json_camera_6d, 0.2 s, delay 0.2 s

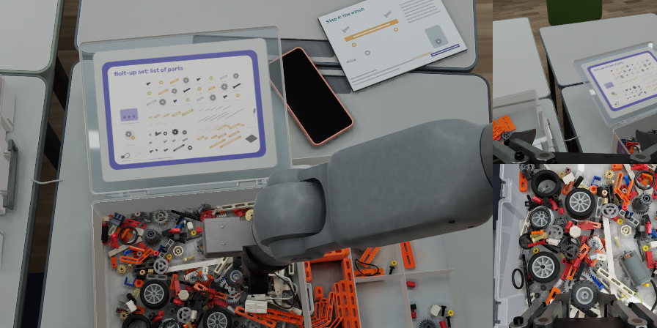R -13 159 1143, -23 34 91, -7 -94 33, 29. L -366 132 906, 27 -55 79, 94 32 -10, 101. Camera 1223, 0 -32 -95
{"right": {"position": [-0.013, 0.159, 1.143], "rotation": [-0.971, -0.008, -0.240, -0.074, -0.940, 0.332], "gripper": 0.029}, "left": {"position": [-0.366, 0.132, 0.906], "rotation": [0.199, -0.773, -0.603, 0.943, 0.319, -0.098], "gripper": 0.101}}

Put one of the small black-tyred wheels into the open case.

{"right": {"position": [-0.017, 0.168, 1.168], "rotation": [-0.967, 0.004, -0.254, -0.089, -0.941, 0.326], "gripper": 0.000}, "left": {"position": [-0.366, 0.132, 0.906], "rotation": [0.199, -0.773, -0.603, 0.943, 0.319, -0.098], "gripper": 0.101}}
